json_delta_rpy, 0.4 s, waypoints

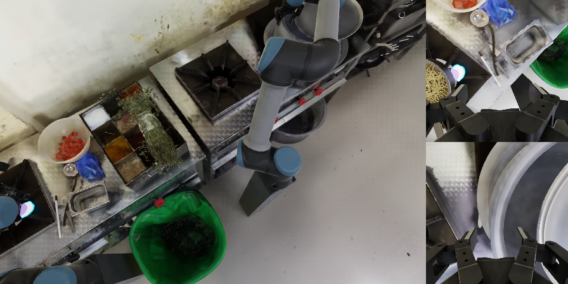R 606 -859 261, 1 0 -100, -26 -97 0, 55. L 326 470 320, 1 -2 -100, -66 -75 1, 85. Camera -156 -51 1214, 34 -18 -92, -47 -88 0

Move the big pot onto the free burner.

{"right": {"position": {"x": 1.6, "y": 3.1, "z": -33.4}, "rotation": {"roll": 0.3, "pitch": 0.3, "yaw": 0.0}}}
